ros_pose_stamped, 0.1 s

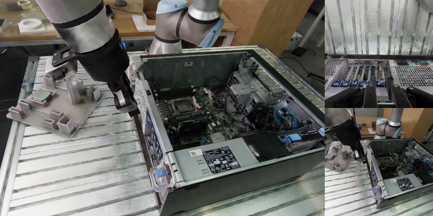R 457 -245 190, 0 34 -94, -100 0 0, 20. Camera 752 -305 506, -64 28 -72, 29 95 12
pose: {position: {x: 0.4566, y: -0.2447, z: 0.1901}, orientation: {x: -0.695, y: 0.698, z: 0.124, w: 0.123}}
gripper: {position: 0.0199}

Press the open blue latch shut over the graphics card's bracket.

pose: {position: {x: 0.4555, y: -0.2517, z: 0.2119}, orientation: {x: -0.695, y: 0.698, z: 0.124, w: 0.123}}
gripper: {position: 0.0526}
